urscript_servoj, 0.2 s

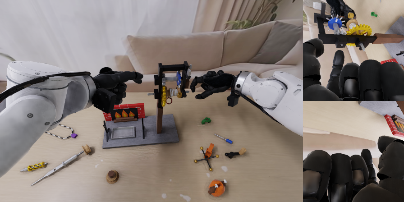R joints -35 -51 28 -51 -14 -32 10, 622 -183 191, -14 76 -63, -98 -18 0, 23, tips -10 -135 200, 8 -164 201, -4 -123 119, -5 -129 104, 21 -117 97. L joints 56 -53 -52 -116 -68 56 35, 511 26 351, 39 -91 12, 59 15 -79, 26, tips -17 140 203, 4 168 192, -4 127 108, 4 136 94, 15 128 80. Camera 161 -10 622, 70 1 -72, 0 -100 -1
servoj([-0.6045, -0.8820, 0.4961, -0.8884, -0.2358, -0.5670, 0.1675]) # right
rq_move(187) # right
set_thumb([-0.010, -0.135, 0.200]) # right
set_index([0.008, -0.164, 0.201]) # right
set_middle([-0.004, -0.123, 0.119]) # right
set_ring([-0.005, -0.129, 0.104]) # right
set_little([0.021, -0.117, 0.097]) # right
servoj([0.9813, -0.9270, -0.9043, -2.0193, -1.1898, 0.9787, 0.6076]) # left
rq_move(185) # left
set_thumb([-0.017, 0.140, 0.203]) # left
set_index([0.004, 0.168, 0.192]) # left
set_middle([-0.004, 0.127, 0.108]) # left
set_ring([0.004, 0.136, 0.094]) # left
set_little([0.015, 0.128, 0.080]) # left

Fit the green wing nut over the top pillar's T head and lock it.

servoj([-0.5931, -0.8444, 0.4157, -1.0011, -0.4630, -0.4496, 0.1304]) # right
rq_move(179) # right
set_thumb([-0.009, -0.135, 0.199]) # right
set_little([0.021, -0.117, 0.096]) # right
servoj([1.2527, -0.8739, -0.8633, -2.1927, -1.2086, 0.7953, 0.8829]) # left
rq_move(190) # left
